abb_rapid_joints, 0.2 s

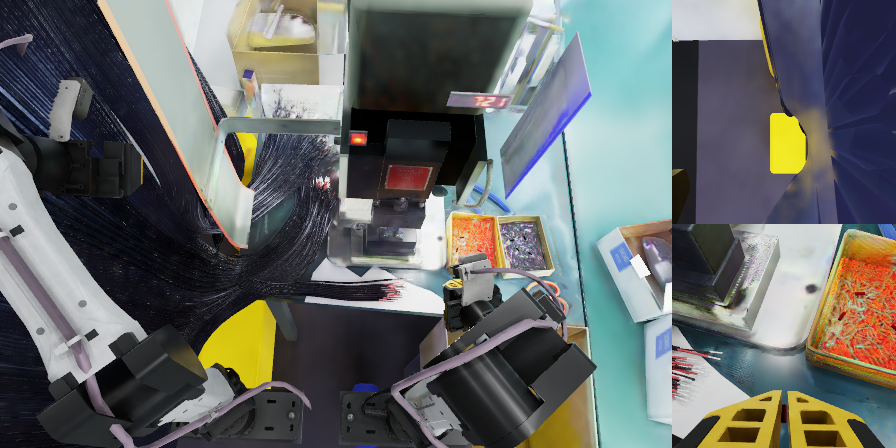R joints -52 91 16 8 -45 -57, 229 -235 60, 74 23 -64, 27 -96 -3, 2. L joints 40 89 109 -88 18 37, 273 295 385, 48 -1 -88, -2 -100 0, 94. Camera -26 -29 898, 41 2 -91, 3 -100 0
T_ROB_R: MoveAbsJ [-52.3,91.2,15.7,8.1,-45.5,-57.3], vmax, fine, tool0;
T_ROB_R: g_MoveTo 1.6;
T_ROB_L: MoveAbsJ [39.6,88.7,109.5,-88.5,18.0,37.4], vmax, fine, tool0;
T_ROB_L: g_MoveTo 94.0;

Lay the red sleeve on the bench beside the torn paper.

T_ROB_R: MoveAbsJ [-53.5,97.0,17.3,12.0,-42.0,-56.7], vmax, fine, tool0;
T_ROB_R: g_MoveTo 0.0;
